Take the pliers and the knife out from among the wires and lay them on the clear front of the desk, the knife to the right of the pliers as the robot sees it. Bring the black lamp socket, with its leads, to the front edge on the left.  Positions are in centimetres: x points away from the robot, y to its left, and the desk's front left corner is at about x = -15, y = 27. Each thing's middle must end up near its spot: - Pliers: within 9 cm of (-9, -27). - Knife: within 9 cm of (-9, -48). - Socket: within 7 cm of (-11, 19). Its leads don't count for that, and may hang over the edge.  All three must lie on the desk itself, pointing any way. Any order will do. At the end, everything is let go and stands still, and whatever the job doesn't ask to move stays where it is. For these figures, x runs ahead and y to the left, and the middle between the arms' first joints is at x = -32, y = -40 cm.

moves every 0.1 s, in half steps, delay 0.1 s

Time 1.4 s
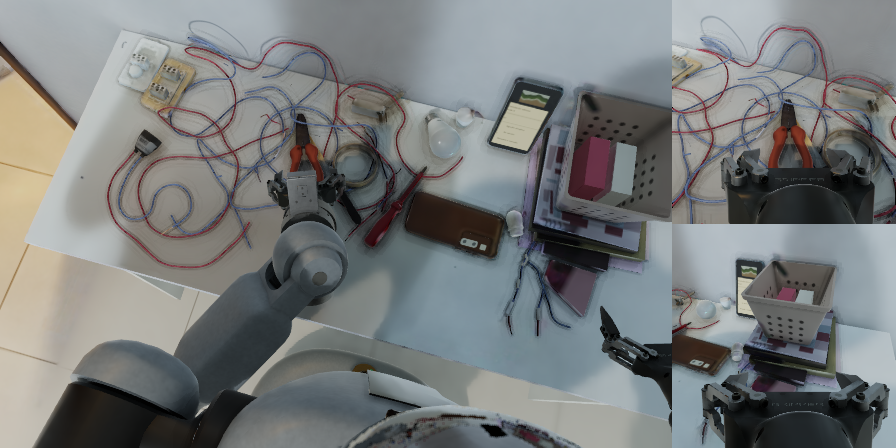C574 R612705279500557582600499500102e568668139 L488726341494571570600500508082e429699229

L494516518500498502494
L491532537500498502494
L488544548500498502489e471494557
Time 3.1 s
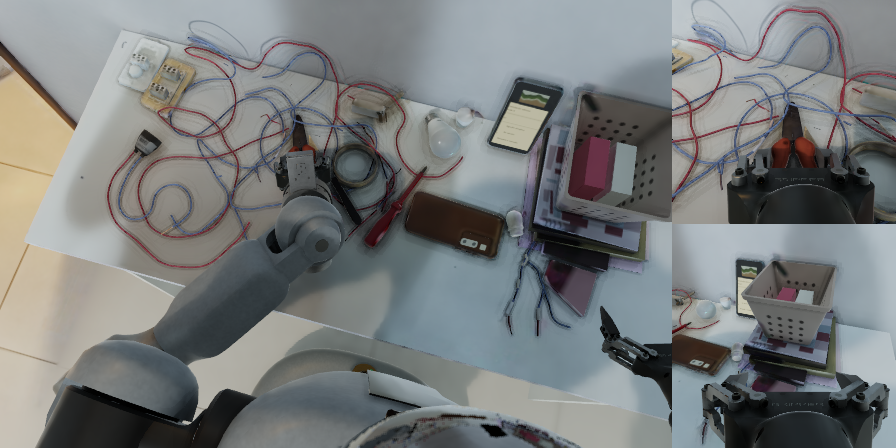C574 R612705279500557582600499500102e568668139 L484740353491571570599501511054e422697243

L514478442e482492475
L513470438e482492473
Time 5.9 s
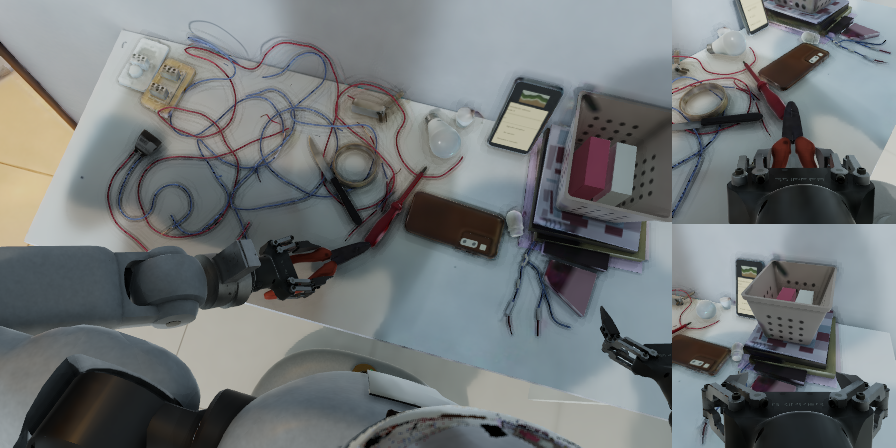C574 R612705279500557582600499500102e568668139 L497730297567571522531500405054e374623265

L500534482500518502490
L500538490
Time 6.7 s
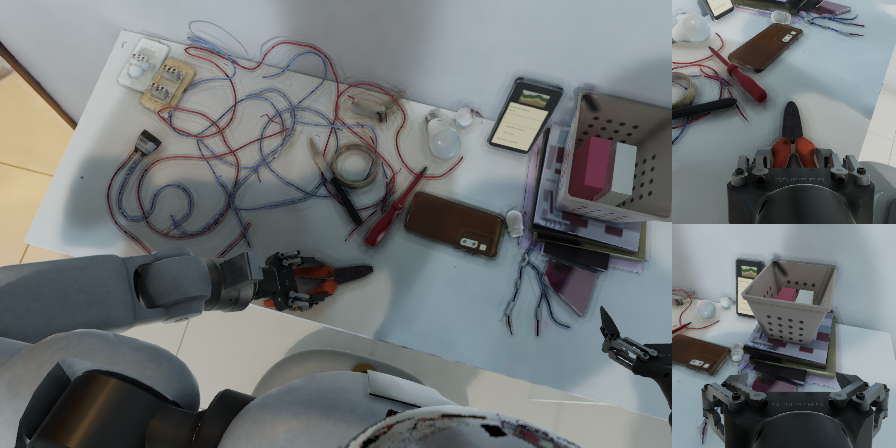C574 R612705279500557582600499500102e568668139 L498740294568571517523500403054e374634259

hold
R473504510498496500495 L500500502500498498518
R449508521496492499495 L500500502500498498518
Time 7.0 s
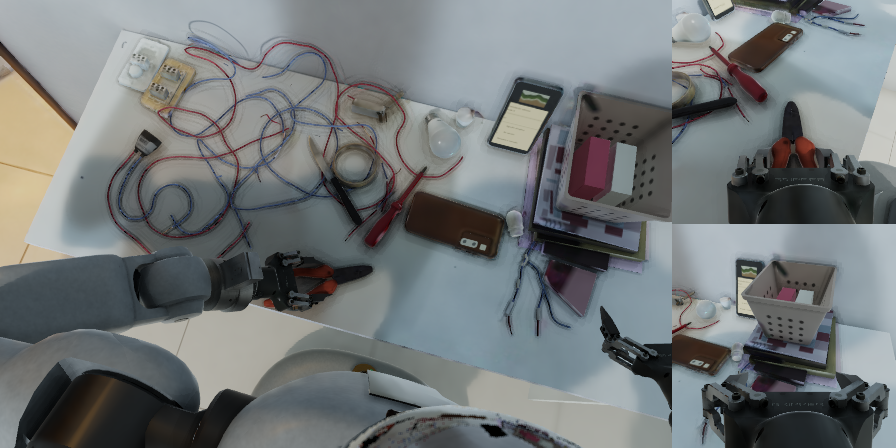C574 R611706279500558582600499501102e568668139 L498740294569571517523500403054e374634259

R412510537496486499489e541492500 L494476499500500500516
R389514546494482499492e557498506 L485452497500500500506
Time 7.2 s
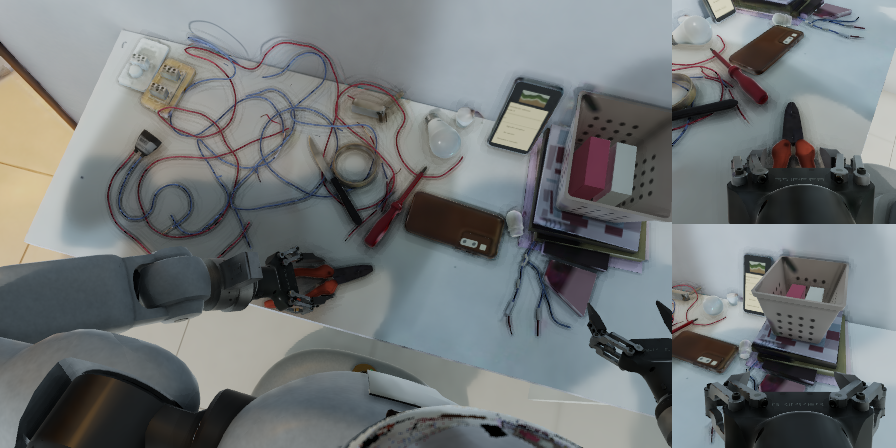C574 R606707282498559581600498503098e570668139 L498739294569571517524500403068e374632260

R371518548492480500487 L458434515500496500500
R372514552491480498490 L432434527498490502500
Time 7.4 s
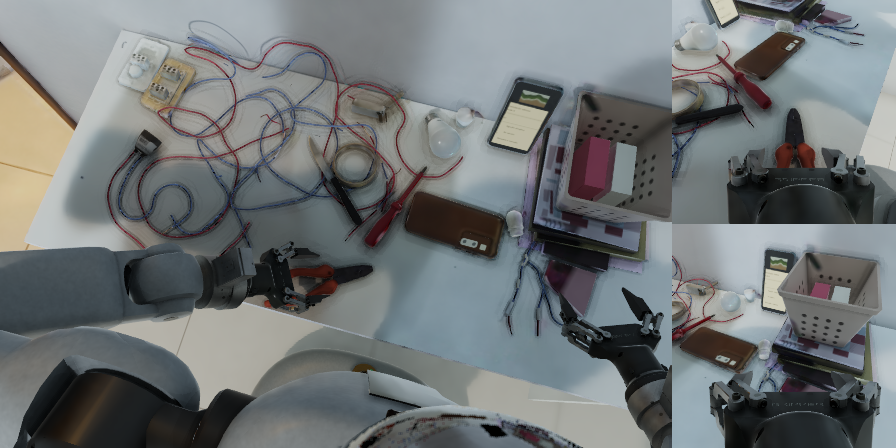C574 R592710287493562578599497511090e580668141 L494731295569570518526499404071e376615269

R368510555494478499486 L408456548499484506500
R364524543489474496490e766444625 L397478553497480505500
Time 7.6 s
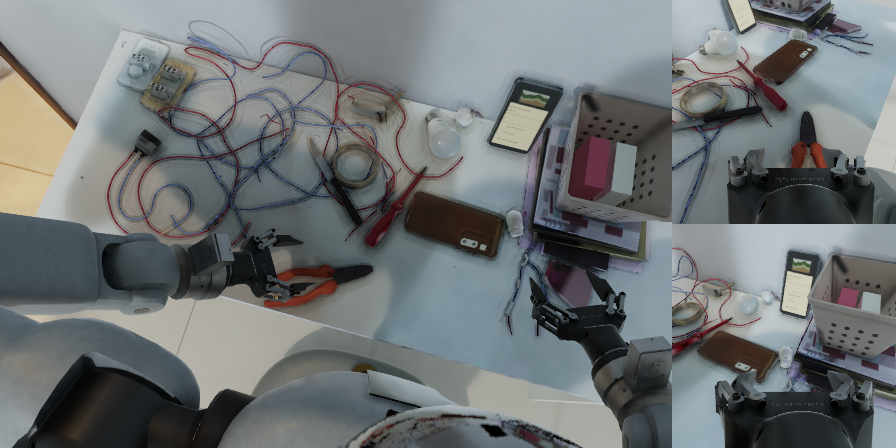C574 R581710293489563577599498515082e599665148 L486725300568571522531499405071e382598279

R364524541489474496486e723472682 L385490565499476504500
R372522544489476494490 L382492570499476506500
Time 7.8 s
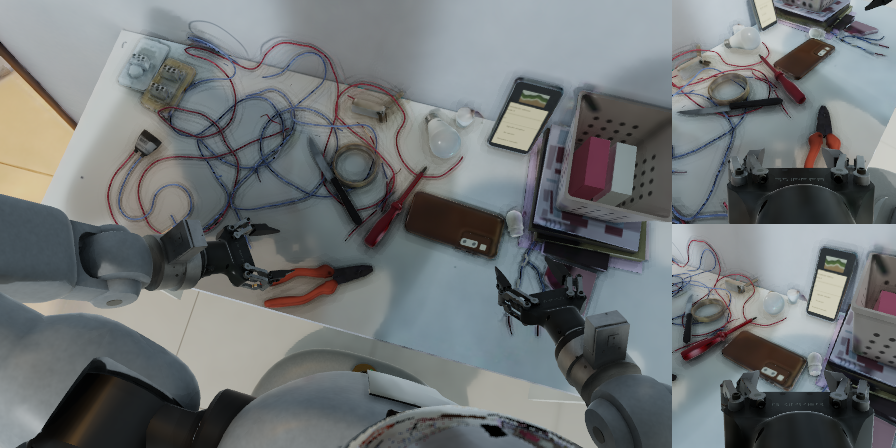C574 R567713298483566573597499523075e620662163 L475723306565571527540498408071e387587282

R377522547491478494486 L384492568499476506500e531440502
R374522551493476495491e561528730 L384492570499476506500
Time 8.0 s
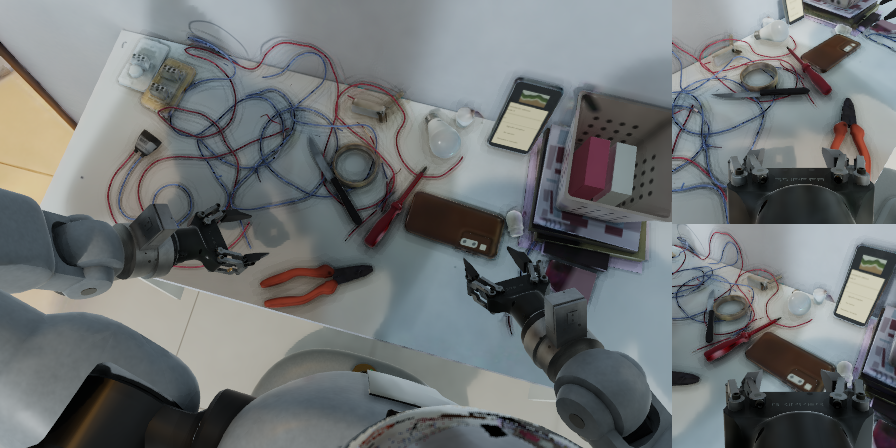C574 R555715301480569569596499529067e631664182 L464722313562572532548498412071e390580282

R368528553493476495486e529528733 L384496570499476506500
R366532553491476494490e495530728 L382496572501478506500
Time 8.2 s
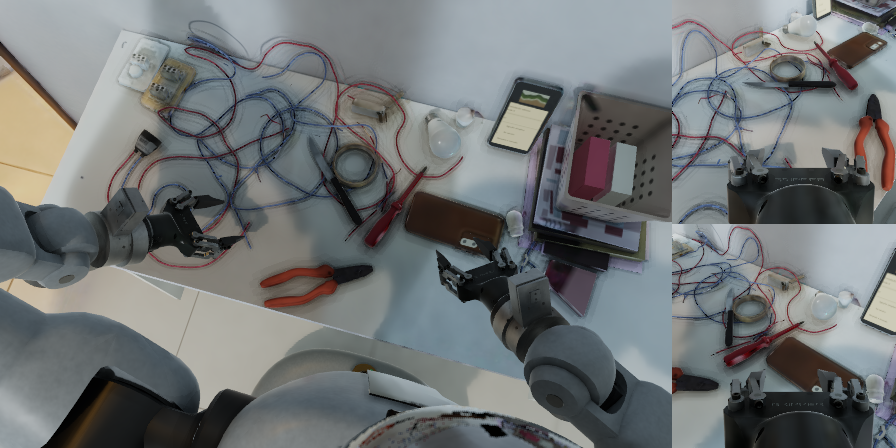C574 R546717305476571567594500534061e634667197 L456722318559573535553498415071e392577282

R370532550492476493486e467528701 L382500570501476504500e488492474
R381530546495478495491 L380500571499476504500e481500469
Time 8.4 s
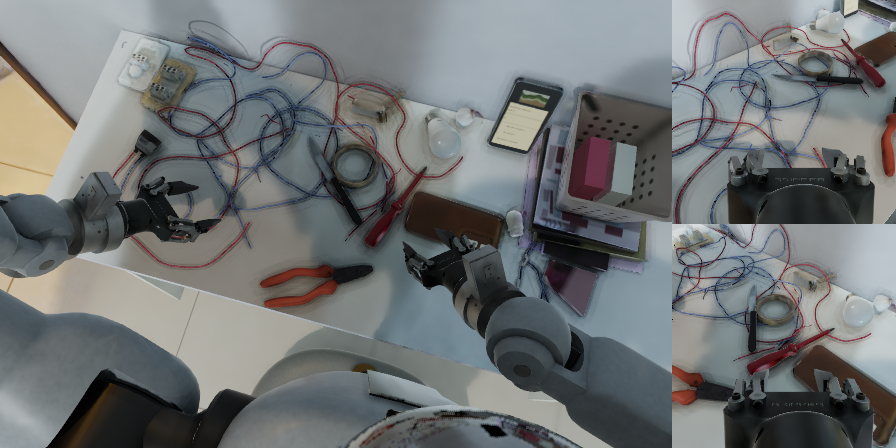C574 R529721310471574561590500543052e632671222 L442721326554574541562498421071e392575280

R407530532495484497490 L382504570499476504500
R430524525495490497494e460504590 L380504572501476506500
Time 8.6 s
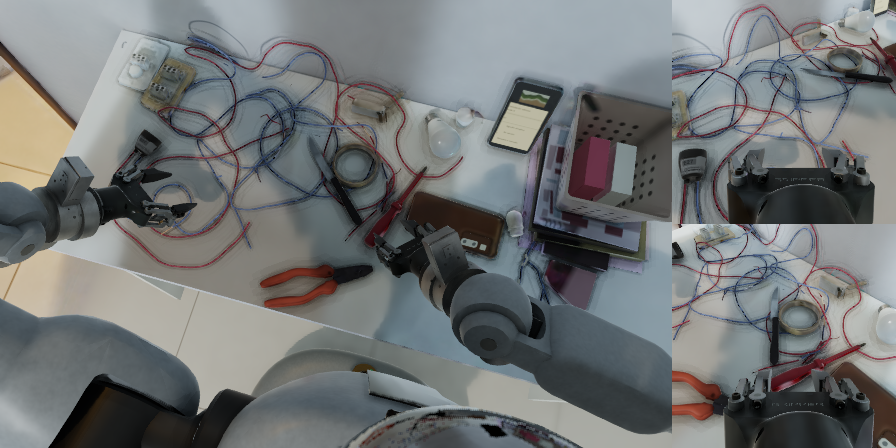C574 R519724314468575557587500549046e627673235 L431721333550575544568498427071e390576277

R466516513497496497500e485486563 L383508566499476504500
R492504510 L385510563499476504500
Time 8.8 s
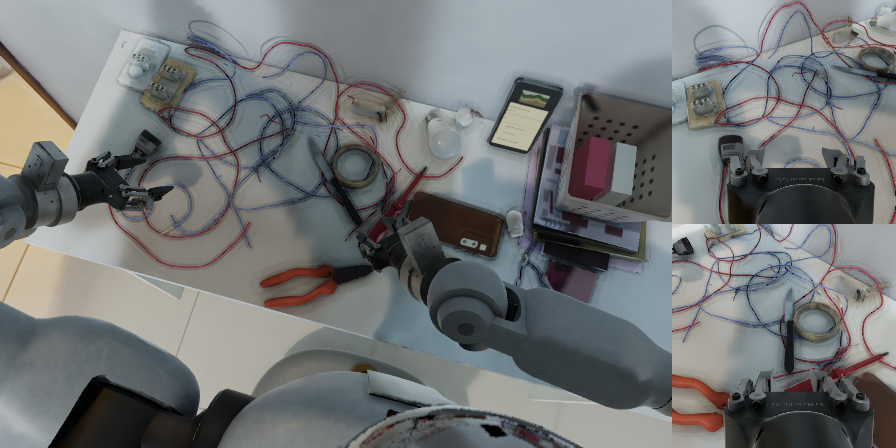C574 R515725315467576556587501550043e625673240 L423722338546575547573498432071e389577277

L405508555499480504500e481520486
Re512470526 L425504542499486504500e485518487
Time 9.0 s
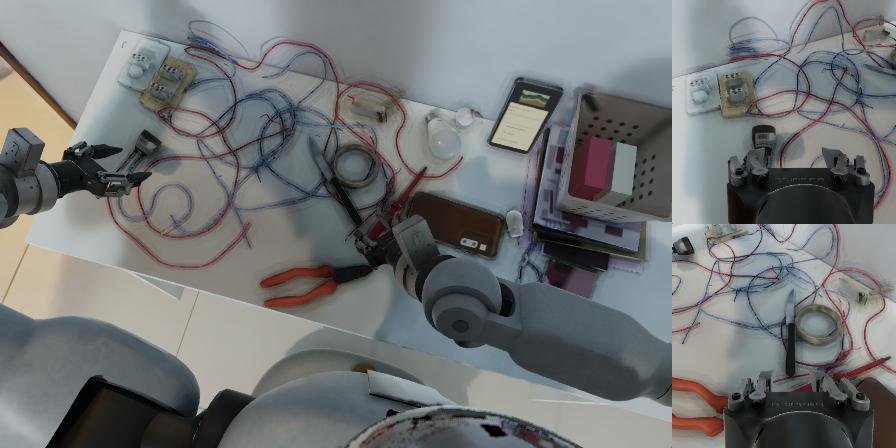C574 R514726315468576556586500550043e625671243 L410723345540576550579498439071e387579276

Re512470526 L460500525500492502500
R505498505 L481500508
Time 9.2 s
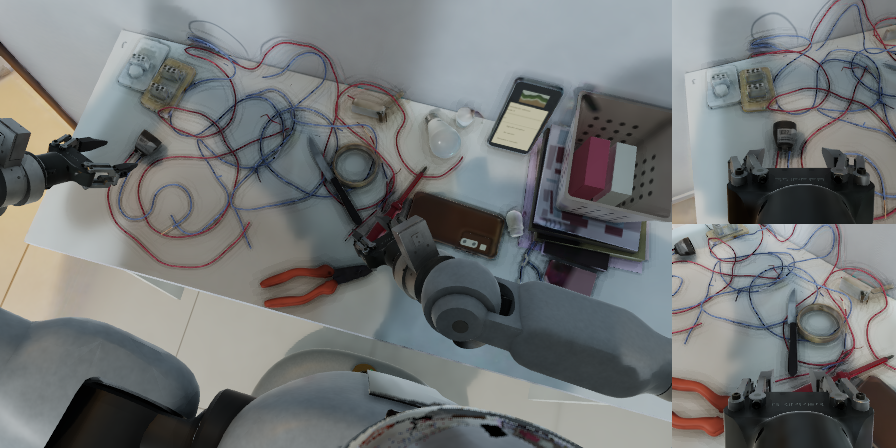C574 R514726315467576556586500550043e625670245 L407723347539576551581499441071e386580275

L496502501
hold
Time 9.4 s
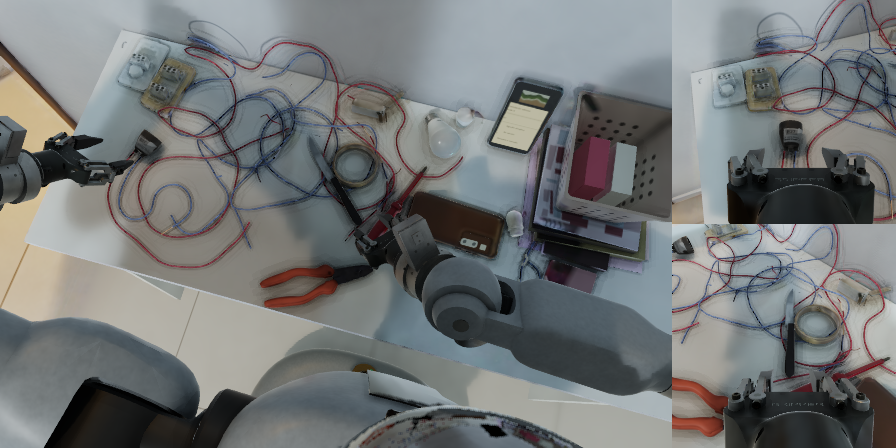C574 R514725316468576556586499551043e625669245 L406723348538577552581499441071e386580275

hold
L496500501
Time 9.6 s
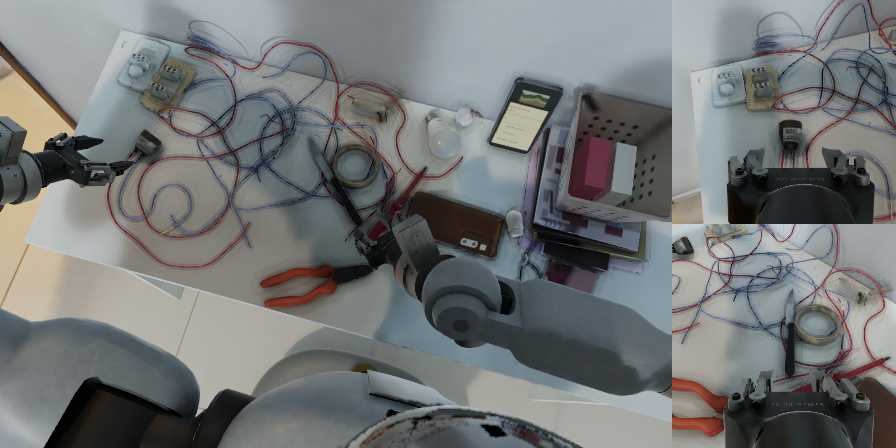C574 R514726315468576556586500550043e625669246 L406723348538577552581499442071e386580275

hold
hold
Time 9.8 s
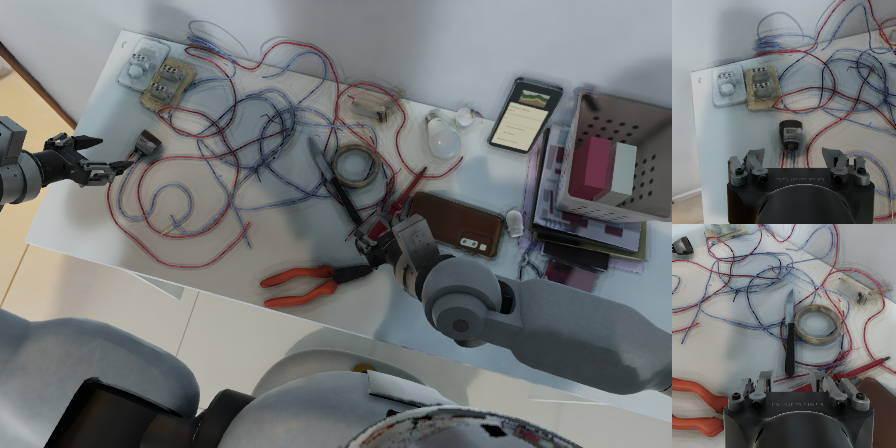C574 R514726315468576556586499550043e625668246 L406723348538577552581499442071e386580275

hold
hold
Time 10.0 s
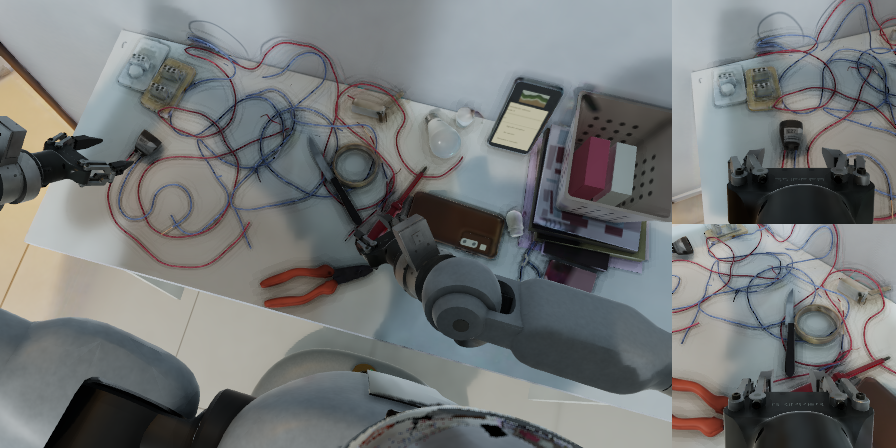C574 R514726315468577556586499550043e625668246 L406723348538577552581499442071e386581275

R491520514500500502494 L509518514500502502496
R483538528498500502494 L518534529
R481552537498502500489e477494544 L529542539502500500491
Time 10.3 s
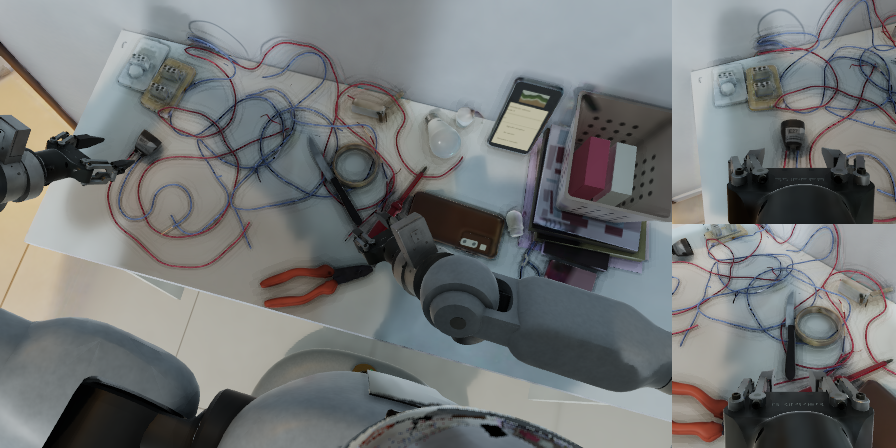C574 R513729318467576556586500550039e624668248 L407727350538577551581500441069e384585275

R478554539500502500492e474490551 L525546542502500502492
R484544532500500498494 L521538532502500500494
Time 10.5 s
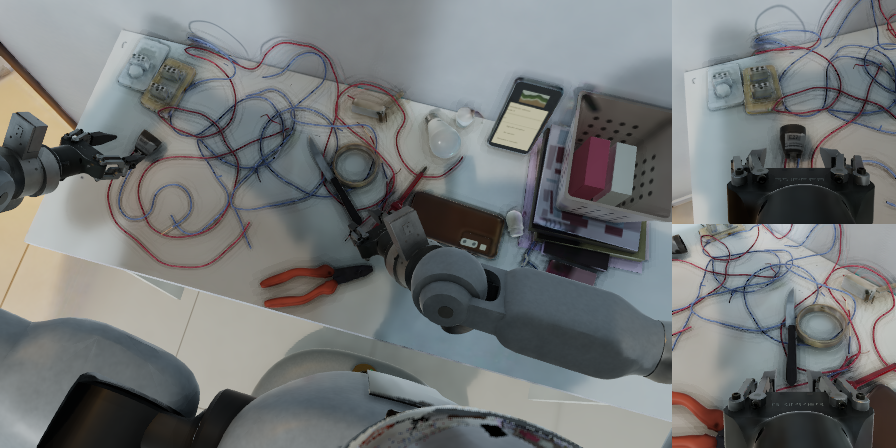C574 R510734322467576556587501550032e622668252 L410732354537577552581500441063e382591275

R492534522 L513526522
R491528516e488486529 L508524517
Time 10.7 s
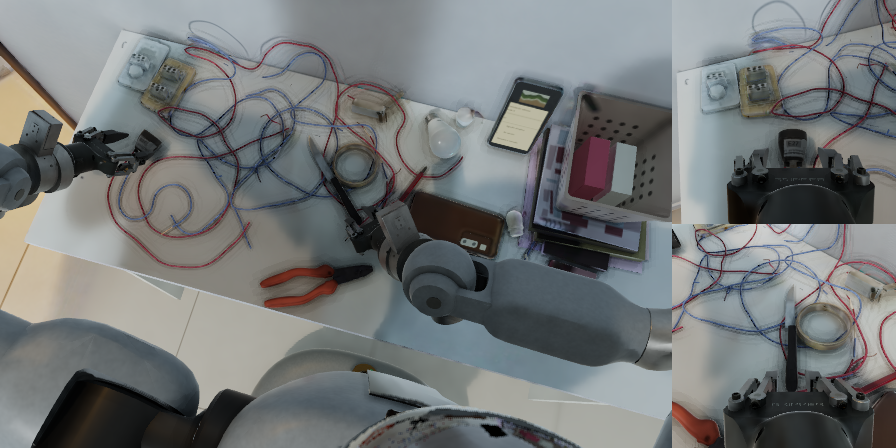C574 R509738324468577556587501549031e620667255 L412734357538576552581500441061e380596274

R491528514e489482533 L509526514
R496516509502498498470 L504516509500500500460
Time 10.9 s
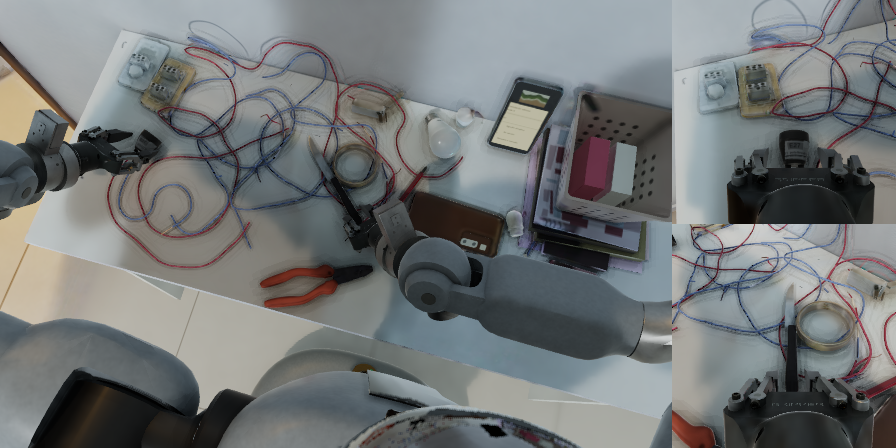C574 R508740326468576556587501549030e619666257 L413737358538576552581500441061e379599274

R499506504500500500470 L501504504500500500460
R498500500500500500480 L500498502500502502460
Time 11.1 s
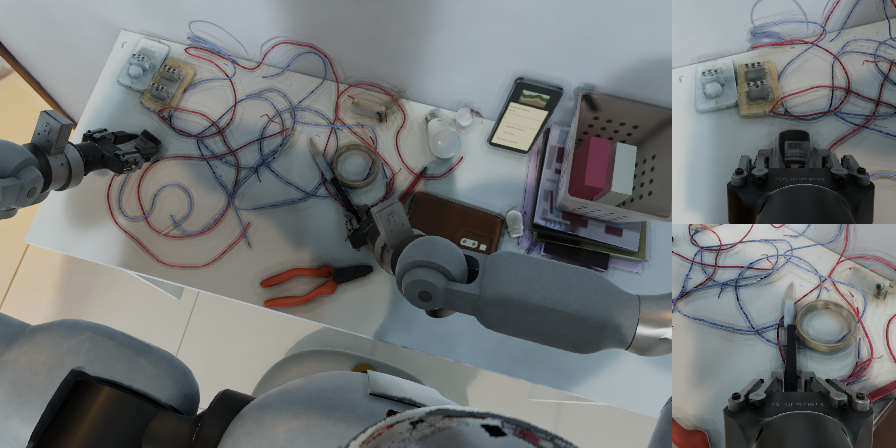C574 R508741326468577556587500549018e618666259 L413738358538576552581500441044e379601273

R498500498500500500486 L500500500500502500464
R498500498500500500486 L500500500500500500464
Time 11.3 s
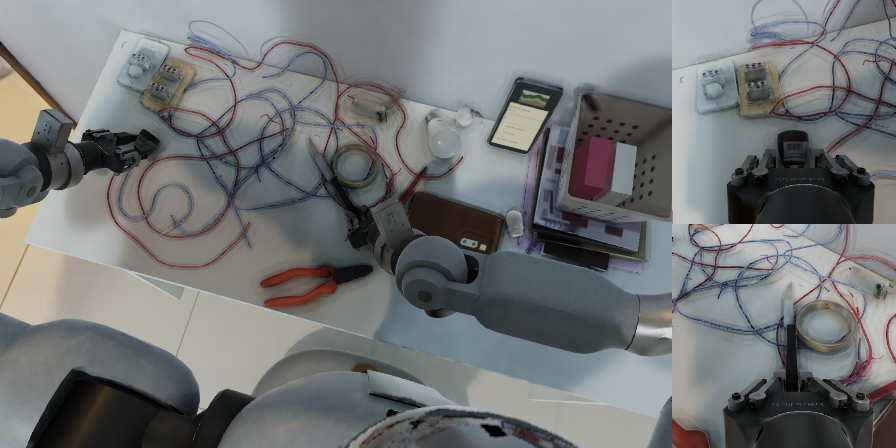C574 R508741326468576556587500549015e618666259 L413738359538577552581501441037e379601273

R498500498500500500486 L500500500500500500464
R501484496 L501484496
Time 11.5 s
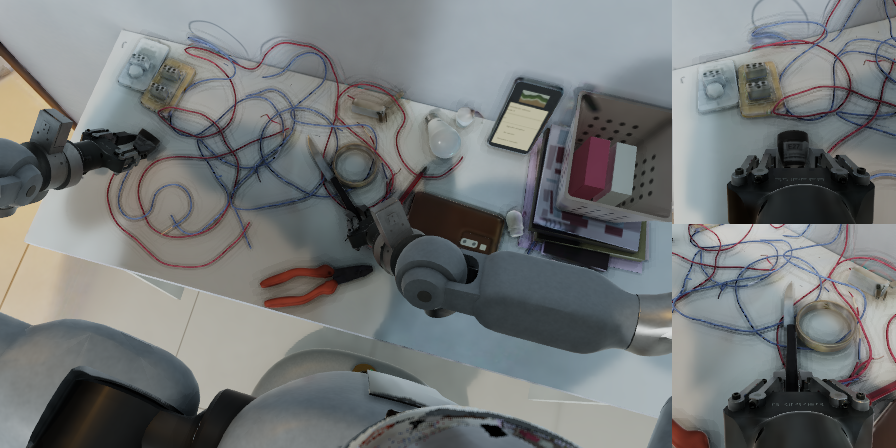C574 R508741326468576556587500549015e618666259 L412738359537577552581501441037e379600273

R503470493 L498470492
R507454484 L489458486
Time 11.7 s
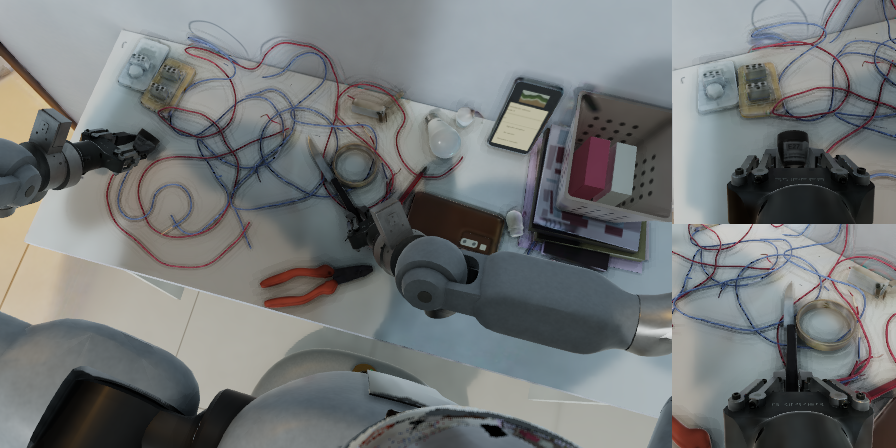C574 R509739325468577556587500549015e619665258 L412735358537577552581501441037e380597274

R512450479e526460507 L487456476
R513456475e526456509 L484462473
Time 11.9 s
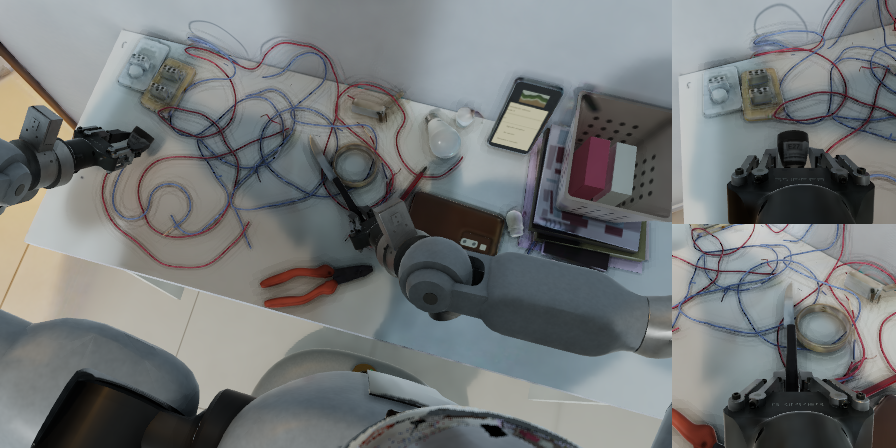C574 R510735323468577555587501549015e621662259 L410730356537576552581501441037e382591275

R513460477 L486468474
R506478482 L493484485
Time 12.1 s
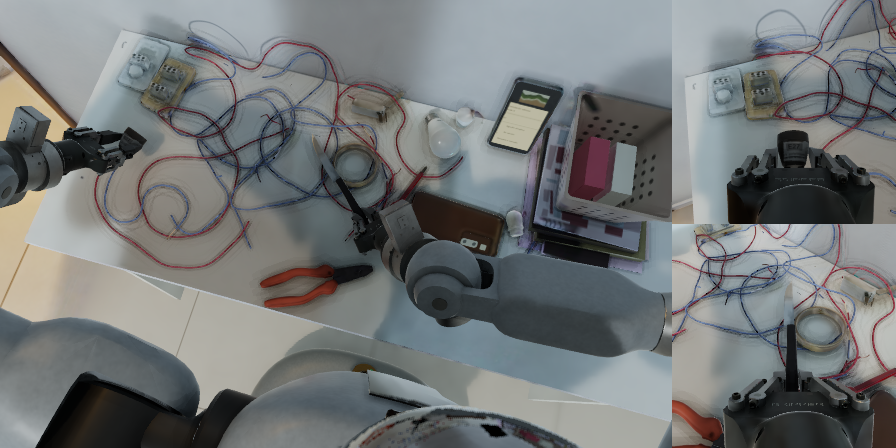C574 R511731322468577556587500549015e623660259 L409728354538577552581501441037e383587275

R501490494 L499494494
hold
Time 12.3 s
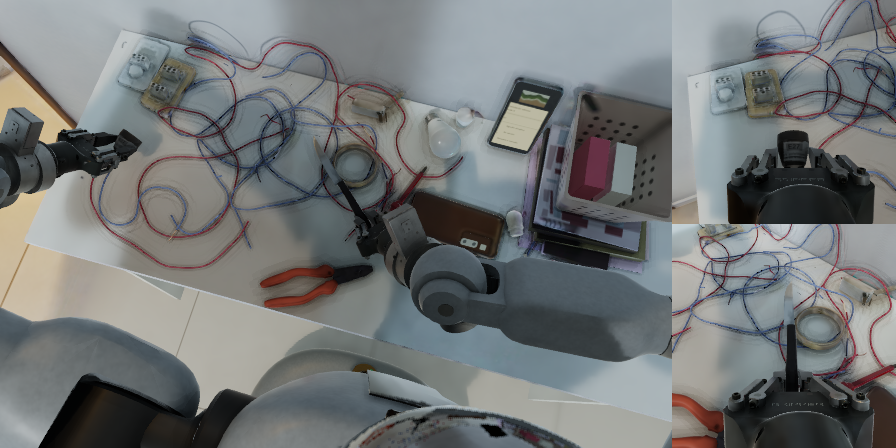C574 R512730320468577556587500549015e624659259 L408726353538577552581501441037e384585275

hold
hold
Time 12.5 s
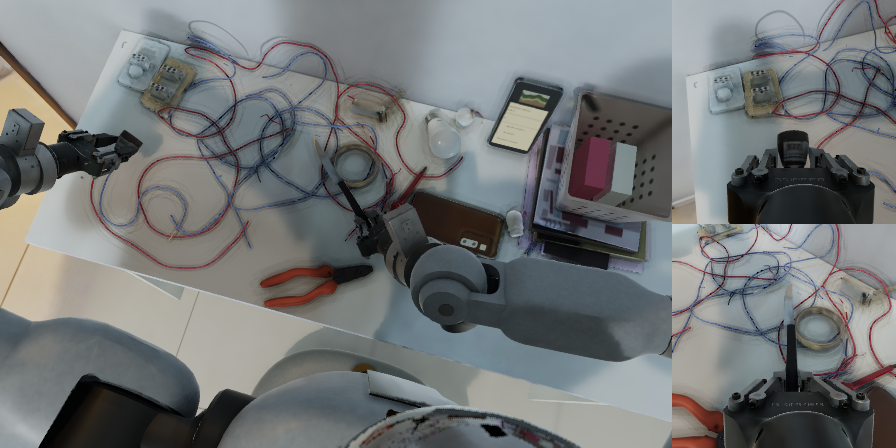C574 R512730320468577556587500549015e624659258 L409726353538577552581500441037e384585275

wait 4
R514500481500498500490 L489500486500488500490
R531500463 L477500470500476500490
R552502436500496500490 L471504451498470500490
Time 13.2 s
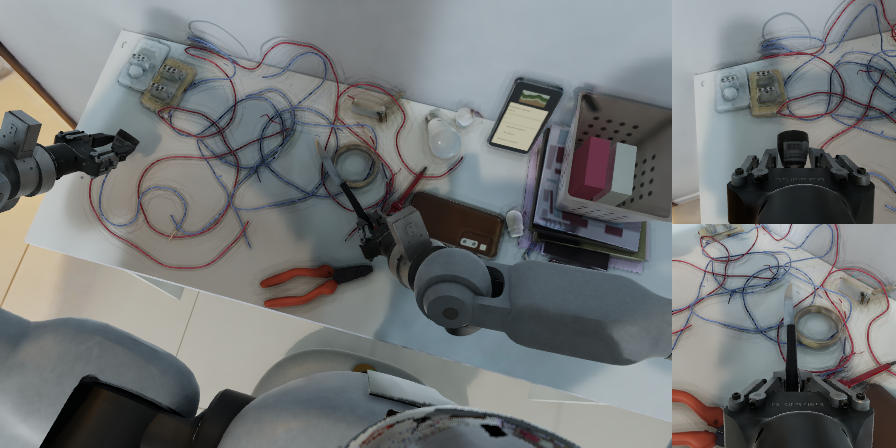C574 R515729317468576556587500550015e628657255 L406726351533576556586501448037e385583275

R563502419498494500490e565460429 L470504447498466500490
R570504405498494500490e569452412 L468504444498464498490
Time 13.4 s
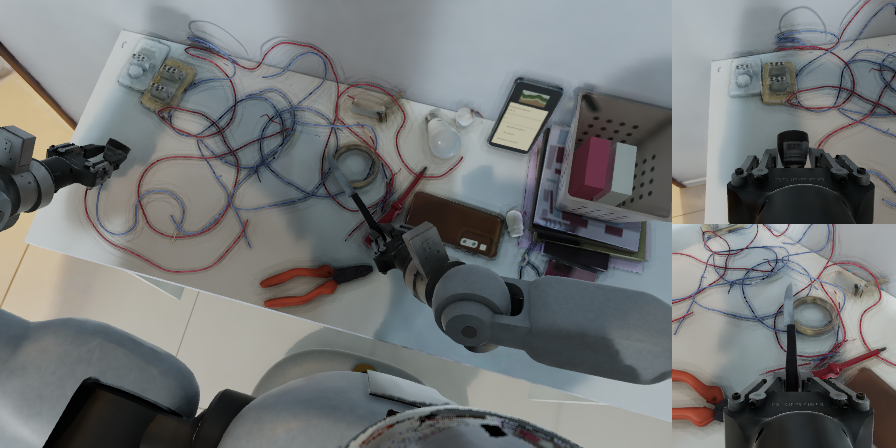C574 R521730309467577555586500552015e634653248 L402726346525576559592501460037e386580274

R574500407500494500490 L469502441500462498490
R575502400498494500490 L465504440500460500490
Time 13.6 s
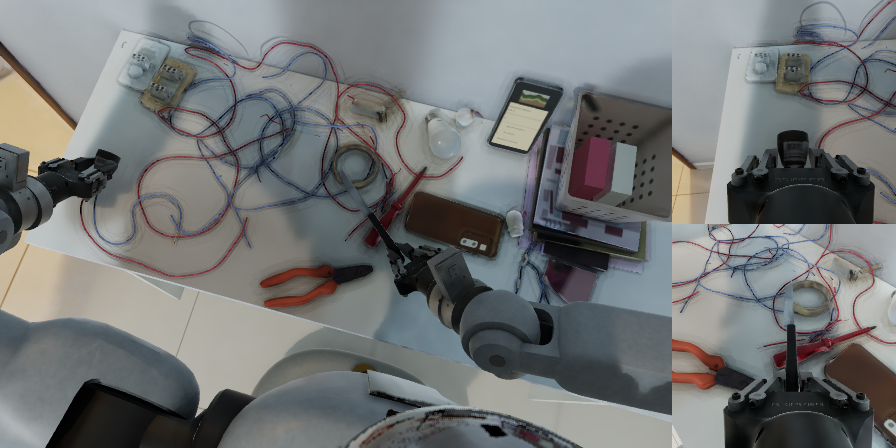C574 R529730301465576555584500554015e640648238 L397726341517576563596501473037e387579274

R575500402 L468504437498462498490
R577502402498496500490 L467504440498462498490
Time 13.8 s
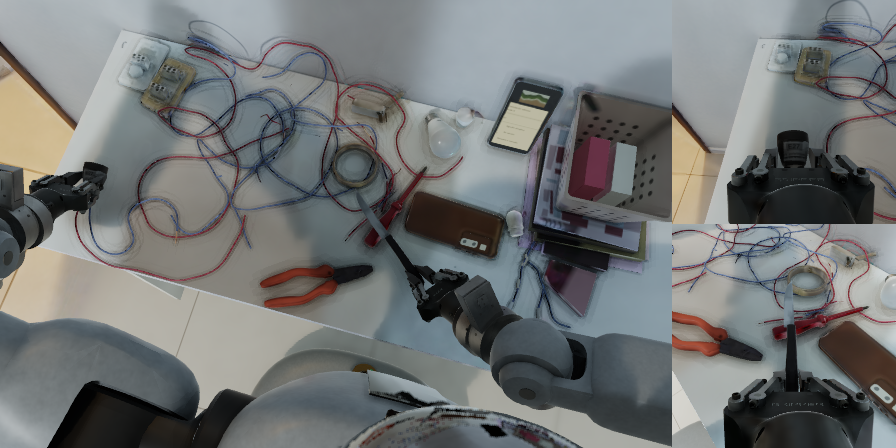C574 R535729294465576555584499555015e645644229 L395726336510576564599501484037e387578273

R577502402496494501490 L463504442498460500490e488498474
R577504410 L473512451500468498490e482510471
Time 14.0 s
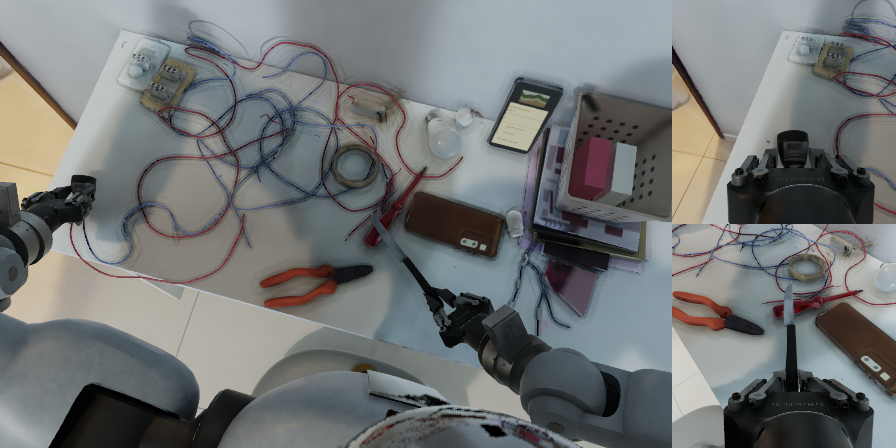C574 R544729282462576553582500558015e649634212 L389726329497576564600502502037e386577271

R572506415498498498490e496426356 L483520461499476496490
R553518433e491450400 L486526472500484498490
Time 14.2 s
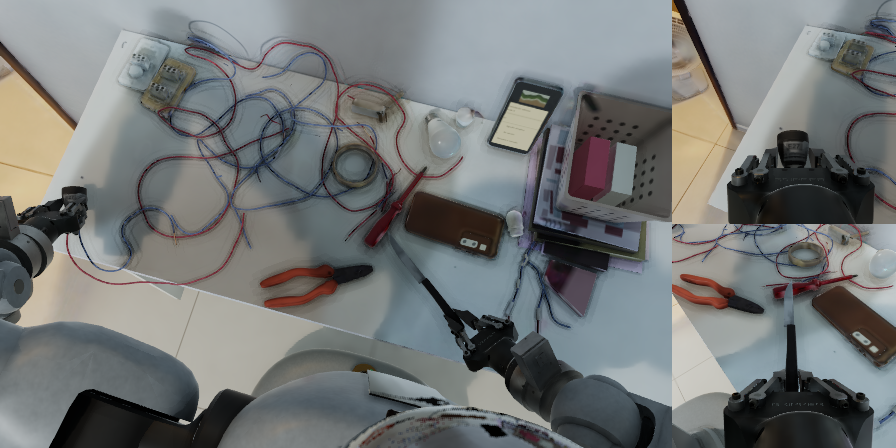C574 R551729274462576553581500559015e649627198 L387728325493576564599500511037e385579269

R541530452498500500490 L490528480500490500490
R523536473 L493532485e479532486
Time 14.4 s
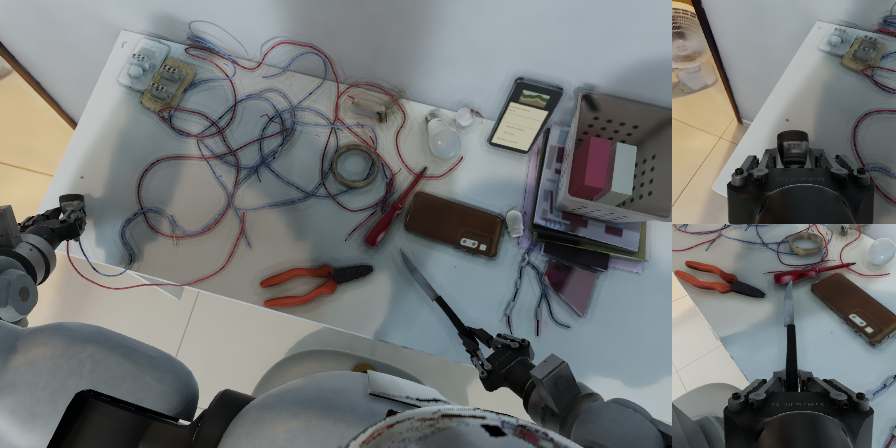C574 R554731270461576552581500559015e649624192 L386730323491576564599500514037e384580269

R518544478 L492532490e480532484
R508544488 L495532495
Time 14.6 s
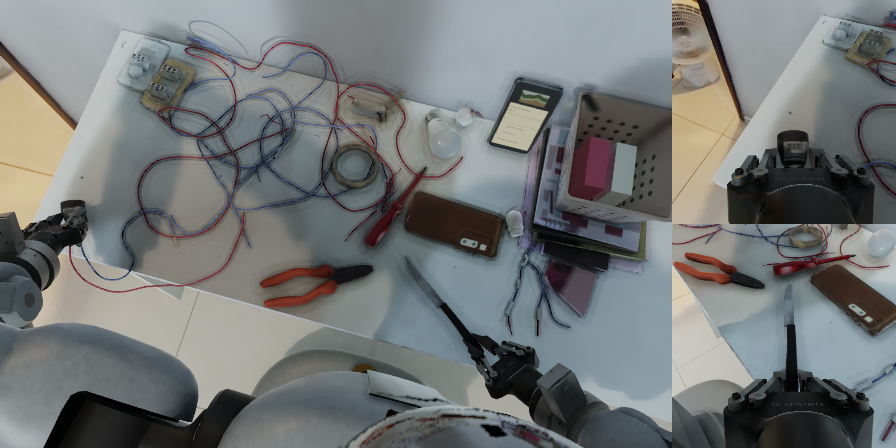C574 R556735267461576552581500559015e649624191 L385733322490576564599500515037e382584268

R505546493 L497532497
R501528496 L498520498
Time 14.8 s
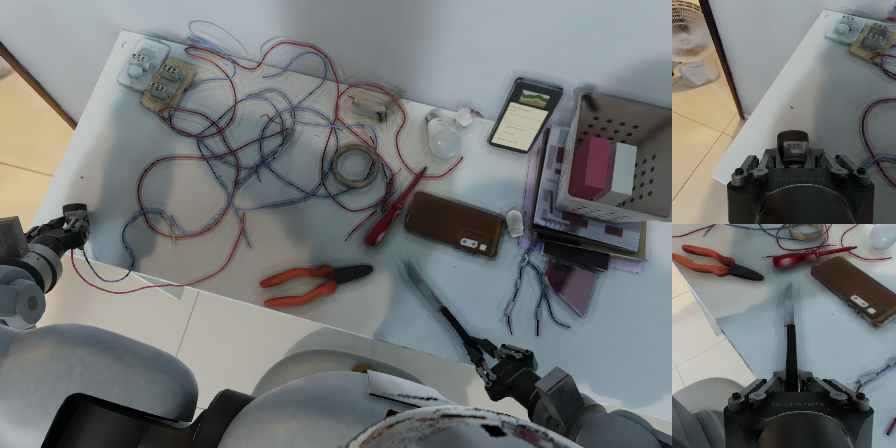C574 R556738267461576552581500559015e649625193 L385736322490576564599500516037e381587267

R501512496 L498508498
R499504496
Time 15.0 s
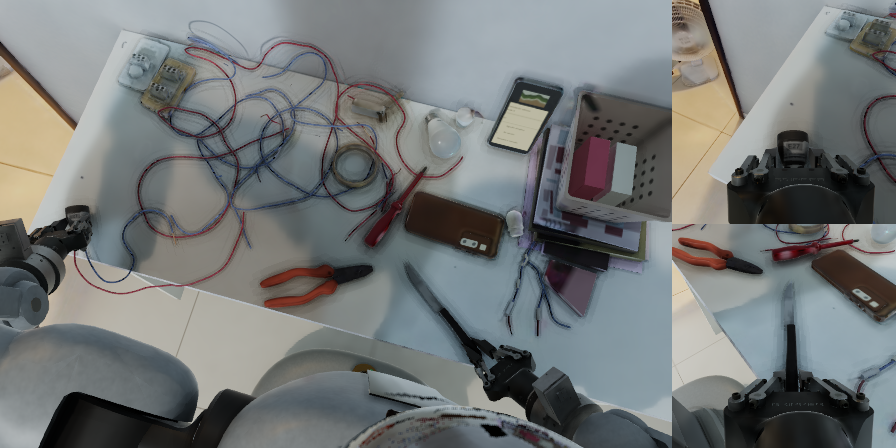C574 R557740267462576552581500559015e649626194 L385737322490576564599500516037e380588268

R499502496
R499502496
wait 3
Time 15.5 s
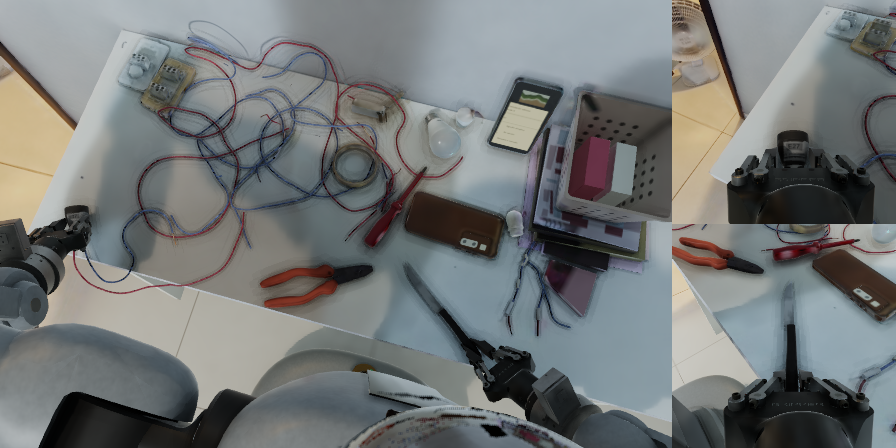C574 R557740266461576552581500559015e649626194 L385737321490576564599500516037e380588268

hold
R500502500500500500519 L500500500500500500527
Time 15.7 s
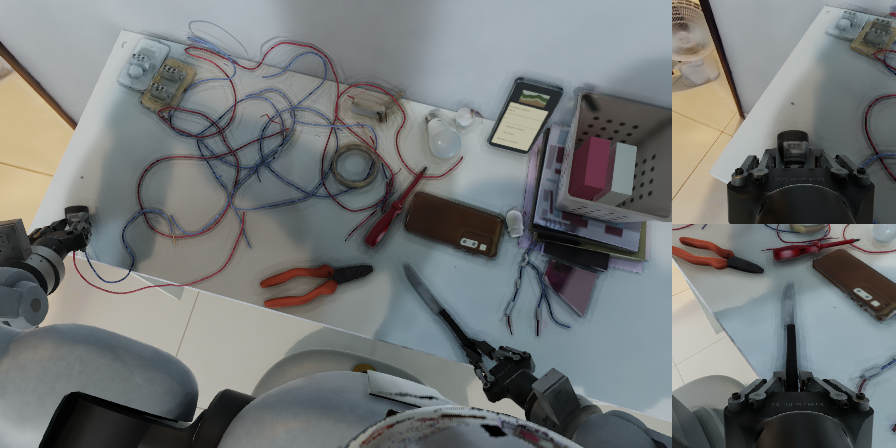C574 R557741266461576552581500559015e649626194 L385737321490576564599500516037e380588268

R500500500500500500519 L500500500500500500527
R500500500500500500516 L500500500500500500524
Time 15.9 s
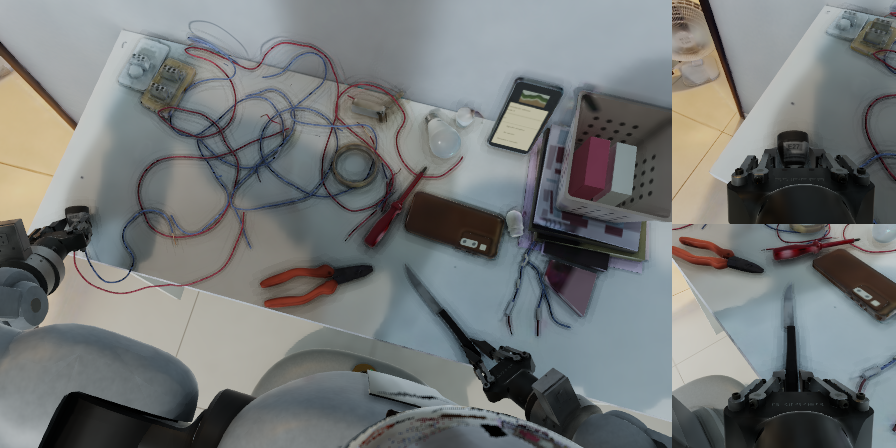C574 R557741266461576552581500559022e649626194 L385737321490576564599500516047e380588268

R500500500500500500505 L500500500500500500508
hold
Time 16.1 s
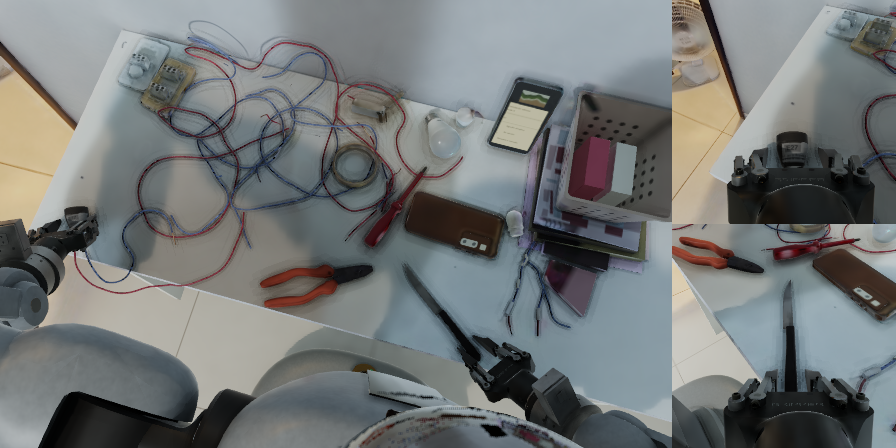C574 R557741266461576552581500559032e649626194 L385737321490576564599500516063e380588268

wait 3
R502480498 L500480498
R503458495 L501458496
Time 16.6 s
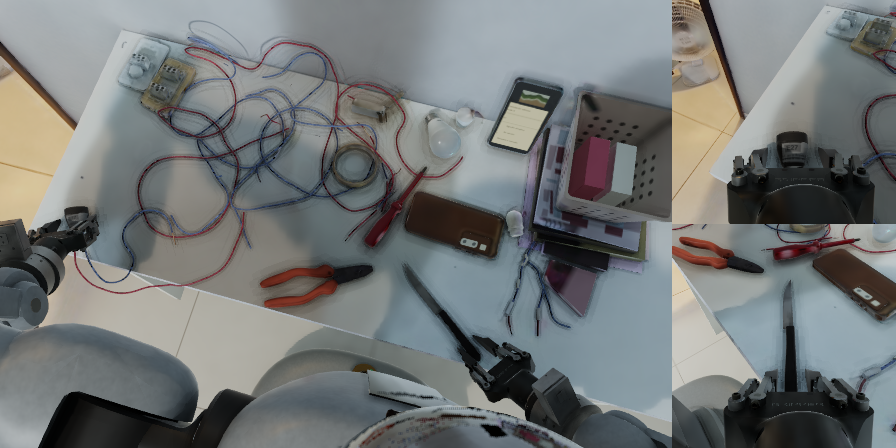C574 R557740266462577552581501559032e649625193 L385736321490576564599500516063e381586267

R517436492 L492438481
R529426490 L489432470
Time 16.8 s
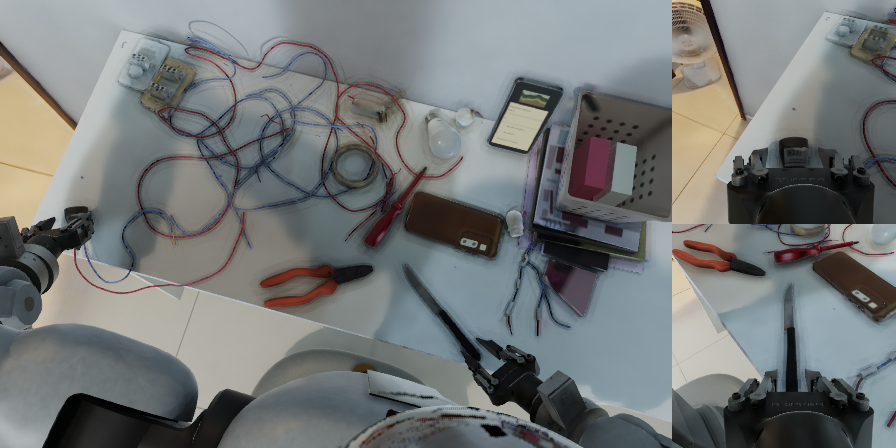C574 R558734264461577551580501560032e647620186 L384730320490576564599500515063e383581267

R539440490 L480446463e519440463
R539454490 L481460467e511458455
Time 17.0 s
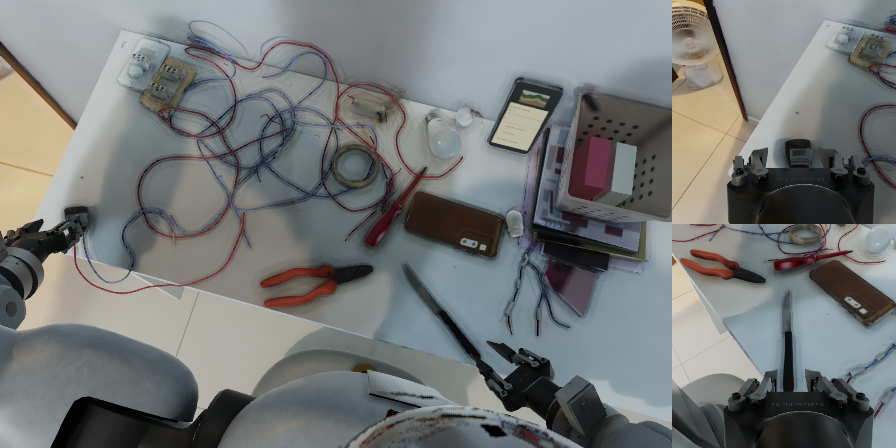C574 R560729263461577551580501560032e645615180 L382725318490576564599501515063e385576265

R526476497 L489482478
R511490504 L496492493
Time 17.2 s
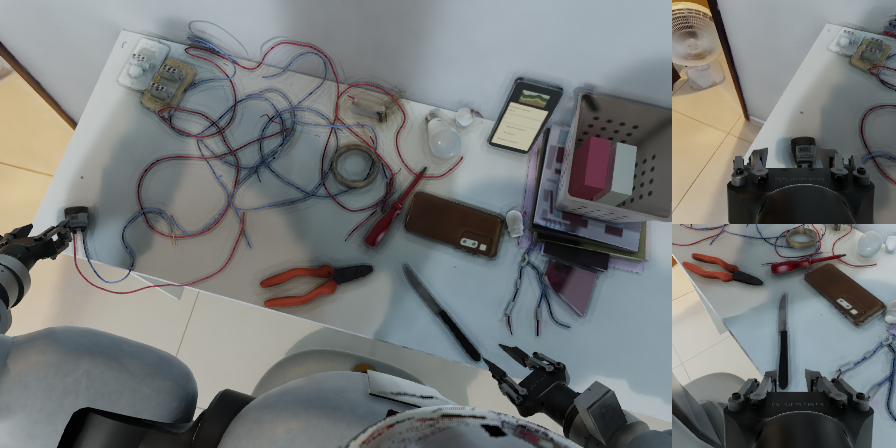C574 R565726262462577552581501559032e642610173 L380722314489576564599501516063e386572261

R499496504 L504498499
R498498502
